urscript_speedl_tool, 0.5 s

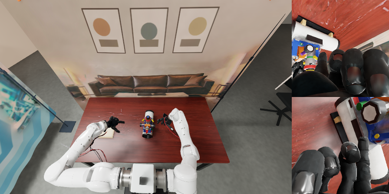R 102 1088 559, -94 12 -32, -7 -99 -14, 47, tips -62 -126 167, -33 -179 166, -30 -151 102, -14 -149 95, -2 -130 70. L -266 1036 493, 39 91 -15, 38 -1 93, 73, tips -57 112 204, -35 196 198, -1 133 118, 2 131 100, 14 126 83. Camera 1282, -1 77 63, 100 2 0

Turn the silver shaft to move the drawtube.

speedl(in_tool([0.009, -0.024, 0.016, -0.14, -0.12, 0.14]), a=5) # right
rq_move(125) # right
set_thumb([0.000, 0.000, 0.000]) # right
set_index([0.000, 0.000, 0.000]) # right
set_middle([0.000, 0.000, 0.000]) # right
set_ring([0.000, 0.000, 0.000]) # right
set_little([0.000, 0.000, 0.000]) # right
speedl(in_tool([0.000, 0.000, 0.000, 0.00, 0.00, 0.00]), a=5) # left
rq_move(49) # left
set_thumb([0.000, 0.000, 0.000]) # left
set_index([0.000, 0.000, 0.000]) # left
set_middle([0.000, 0.000, 0.000]) # left
set_ring([0.000, 0.000, 0.000]) # left
set_little([0.000, 0.000, 0.000]) # left
